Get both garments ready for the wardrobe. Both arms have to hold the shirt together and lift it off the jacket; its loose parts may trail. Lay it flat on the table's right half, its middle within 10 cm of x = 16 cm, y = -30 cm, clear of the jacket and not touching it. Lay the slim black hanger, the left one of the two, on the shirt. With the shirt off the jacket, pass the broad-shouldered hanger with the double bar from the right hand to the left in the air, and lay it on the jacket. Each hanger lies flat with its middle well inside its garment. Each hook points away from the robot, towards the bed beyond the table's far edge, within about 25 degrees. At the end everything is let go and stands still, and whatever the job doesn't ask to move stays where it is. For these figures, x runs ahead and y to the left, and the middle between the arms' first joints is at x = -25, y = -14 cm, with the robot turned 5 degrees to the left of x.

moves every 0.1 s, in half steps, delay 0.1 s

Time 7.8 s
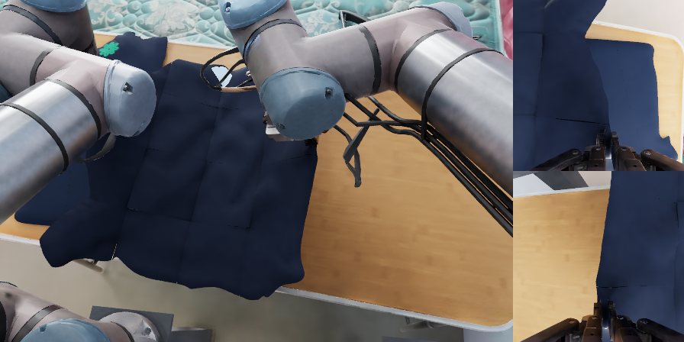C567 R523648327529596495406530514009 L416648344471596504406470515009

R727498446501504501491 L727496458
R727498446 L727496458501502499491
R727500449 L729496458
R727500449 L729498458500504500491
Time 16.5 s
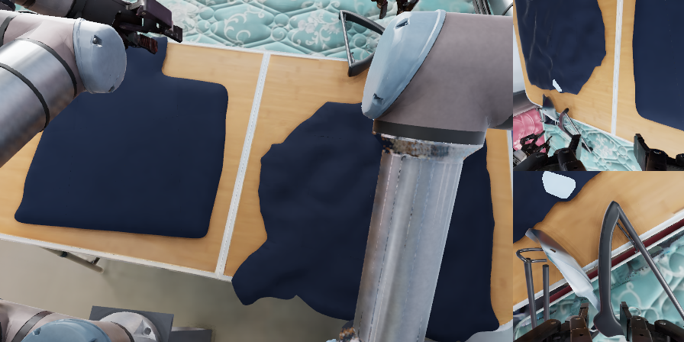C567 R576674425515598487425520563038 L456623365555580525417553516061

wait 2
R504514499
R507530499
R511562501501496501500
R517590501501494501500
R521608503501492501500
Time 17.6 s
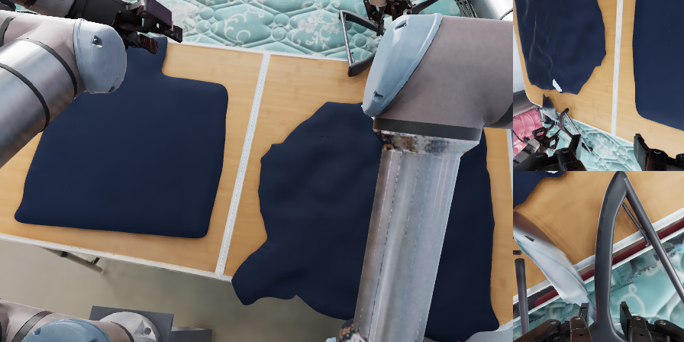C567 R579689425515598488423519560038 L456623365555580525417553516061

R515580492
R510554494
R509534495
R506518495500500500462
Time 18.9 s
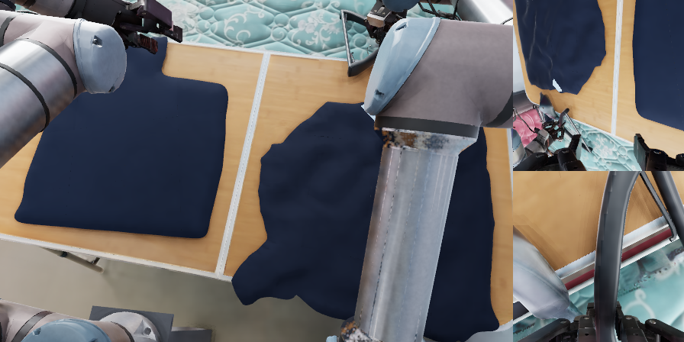C567 R581702424515598489422519560023 L456623365555580525417553516061

hold
R499486501
R499472501
R497444500
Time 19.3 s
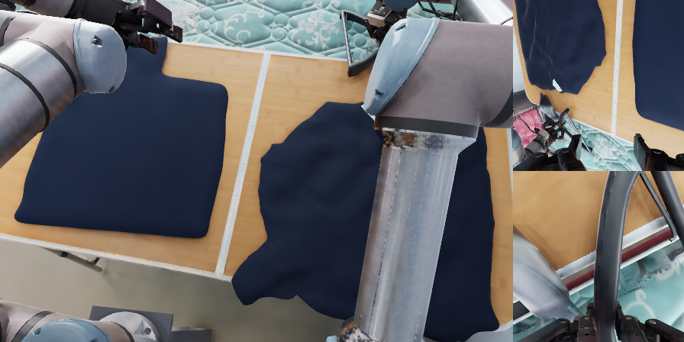C567 R581702424515598488422519559023 L456623365555580525417553516061

R497416500
R492376494
R488348487
R483334472
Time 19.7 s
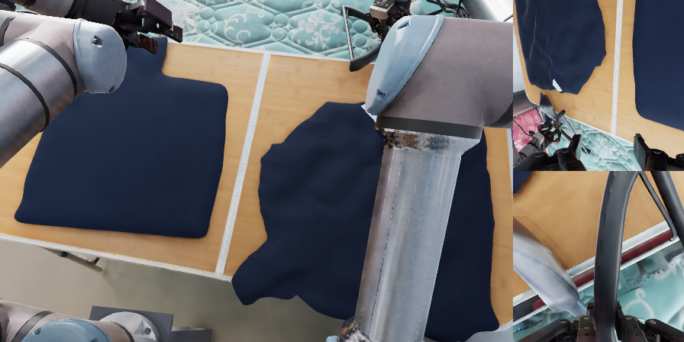C567 R581694423515598487422520559023 L456623365555580525417553516061

R477324462
R477340435507486502490
R476360412508474503490
R478392375515452508490
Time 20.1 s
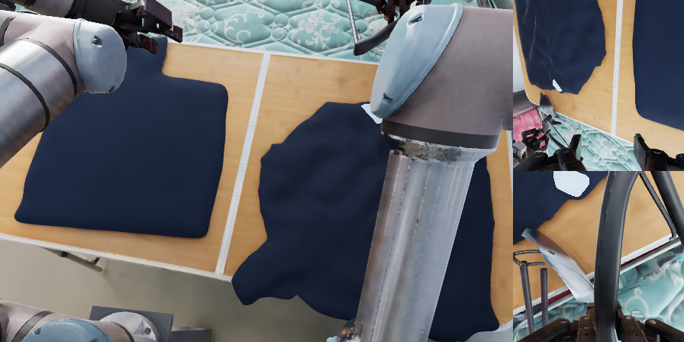C567 R579675418515598488421519558023 L456623365555580525417553516061

R480422347519434510490
R483446323522420513490
R485464308523412511490
R484474298525408513490
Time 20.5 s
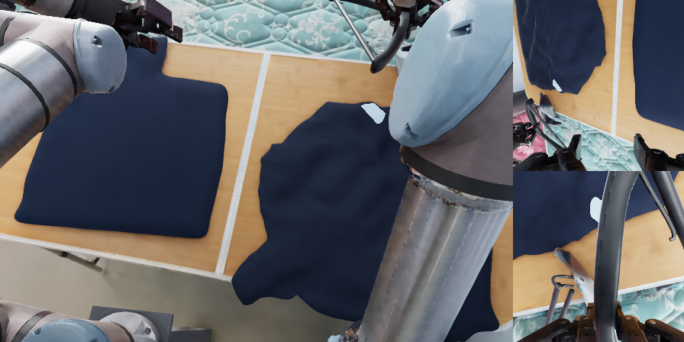C567 R577665402513599498409512538023 L456623365555580525417553516061

R485478295526408512490
R485480292526408512490
R485482292526406512490
R483482293526406512490
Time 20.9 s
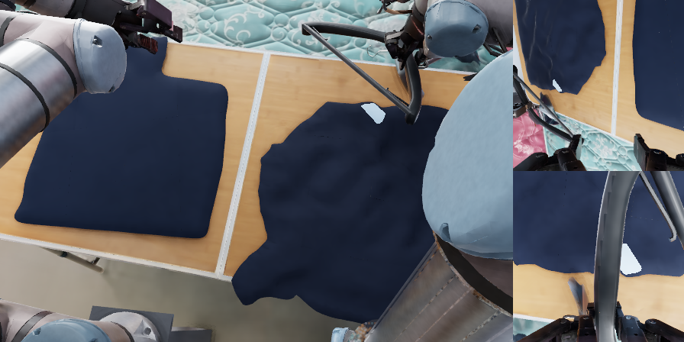C567 R576663377505599511400505502023 L456623365555580525417553516061

R482484292525406513490
R482484292526406514490
R482484292526406514490
R481500303525408513490
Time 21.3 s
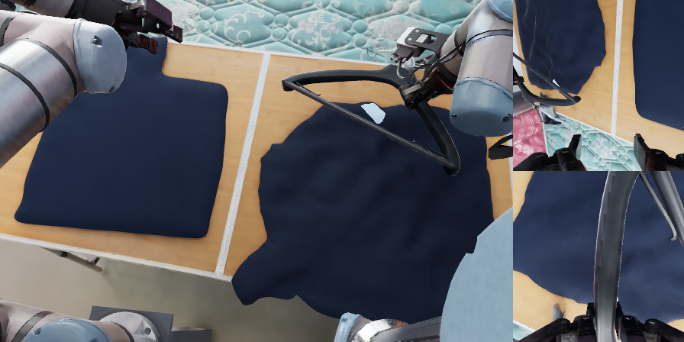C567 R574661355495598520405501468023 L456623365555580525417553516061

R481514312525412513490
R480544339519434510490
R480566360514456507490
R482594385508476503490
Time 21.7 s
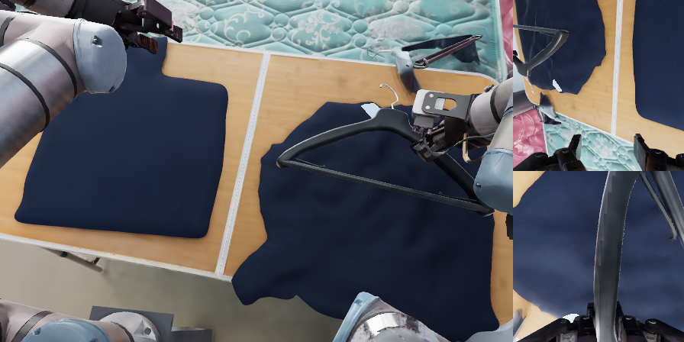C567 R573662329479595525425501433023 L456623365555580525417553516061

R482616401506488500490
R485618423503494500490
R487616437
R490598458
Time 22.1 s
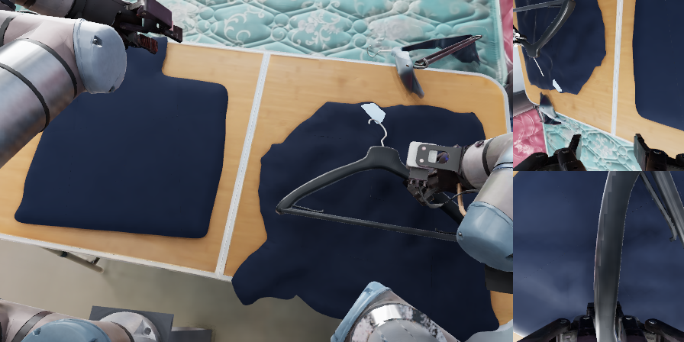C567 R571675316477594526431502428023 L456623365555580525417553516061

R493580474
R497554487
R499532496
R500516500
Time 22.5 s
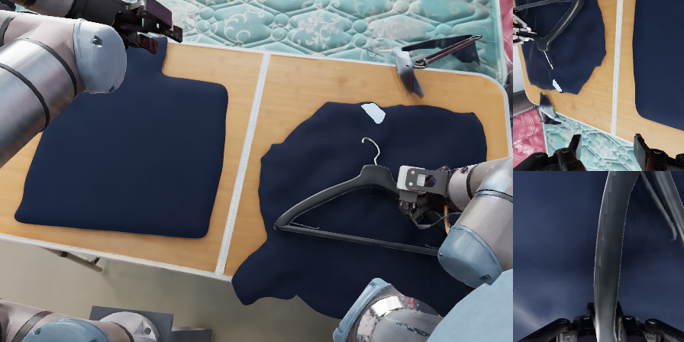C567 R570686312476594526431502428023 L456623365555580525417553516061

R500506500
hold
hold
hold
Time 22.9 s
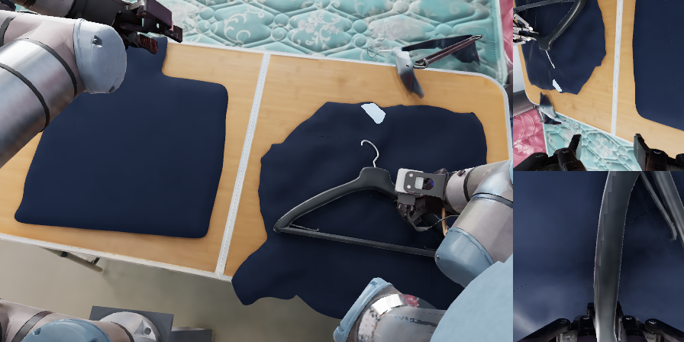C567 R570687312476594526431502428023 L456623365555580525417553516061

hold
R501498501500500500521
R501498501500500500521
R501500501500500500521
R501500501500500500521
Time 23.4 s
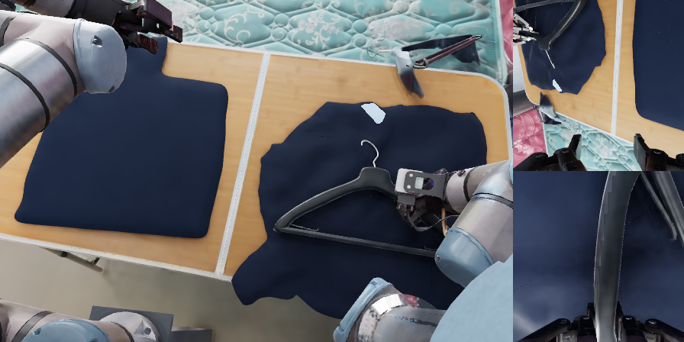C567 R570687312476594526431502428025 L456623365555580525417553516061

R501500501500500500516
hold
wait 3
R505480493
R509460489
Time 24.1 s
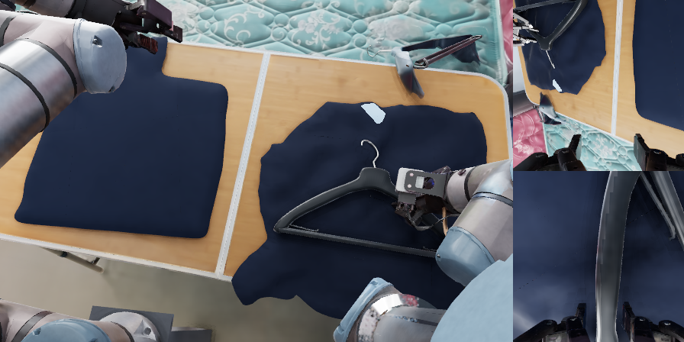C567 R570687312476594526431502428044 L456623365555580525417553516061

R520424480
R528392475
R537386494499512508500
R544390514496526517500
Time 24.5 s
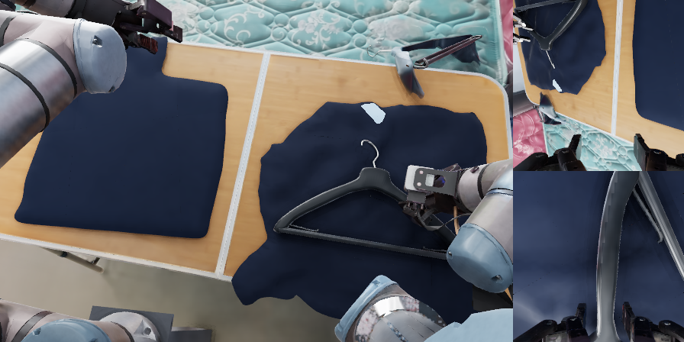C567 R571682310476594525431502428044 L456623365555580525417553516061

R553416557491548532500
R561440596487568546500
R566462629484582554500
R570478649482592561500
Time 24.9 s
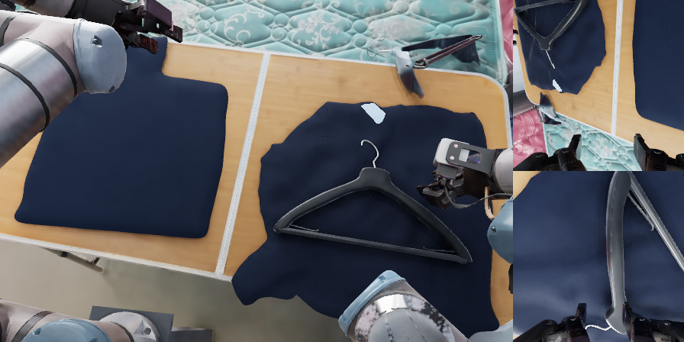C567 R577669314472592527422494437044 L456623365555580525417553516061

R573486662482596564500
R574492669480598565500
R574494672482598567500
R576494673480598568500
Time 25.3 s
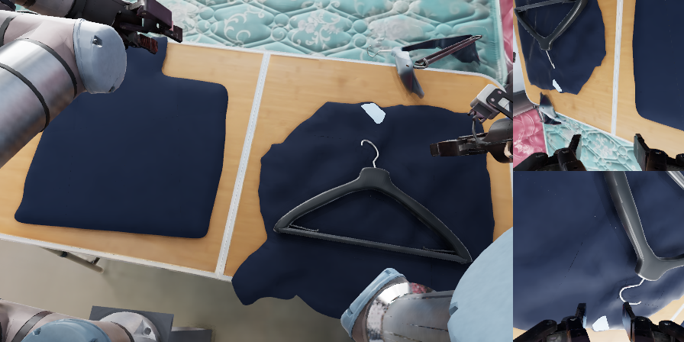C567 R586666334459584535409466476044 L456623365555580525417553516061

R576494673480598568500
R576494673480598568500
R576494673480598568500
R574494675480598568500
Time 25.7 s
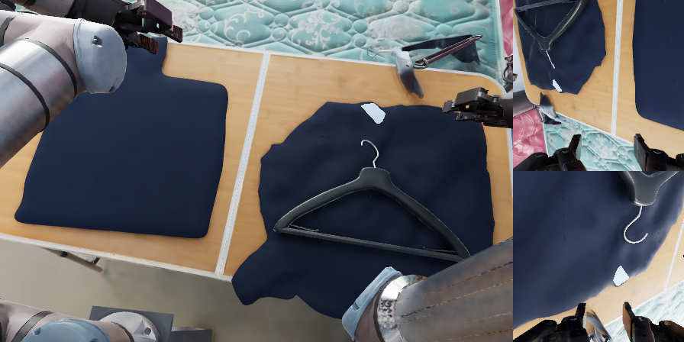C567 R596666355454575547421441517044 L456623365555580525417553516061

R576494673480598568500
R576494673480598568500
R568496659483590563500
R560496644484582557500
